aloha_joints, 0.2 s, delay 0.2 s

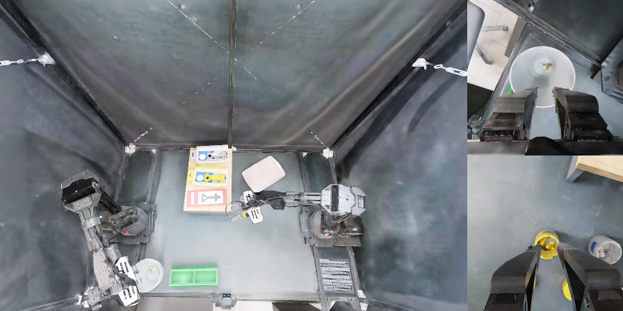R joints -12 6 31 14 38 -40, 54 -87 49, -9 28 -95, 96 29 -1, 17. L joints -62 -17 30 1 78 87, -226 350 173, 2 1 -100, 87 50 2, 19. Camera -164 1 1135, 44 -2 -90, 1 -100 3
[-1.080, -0.290, 0.522, 0.010, 1.361, 1.510, 0.31, -0.212, 0.109, 0.537, 0.241, 0.658, -0.692, 0.27]

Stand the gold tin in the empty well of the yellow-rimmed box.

[-1.080, -0.290, 0.522, 0.010, 1.361, 1.510, 0.32, -0.212, 0.110, 0.540, 0.239, 0.665, -0.700, 0.23]
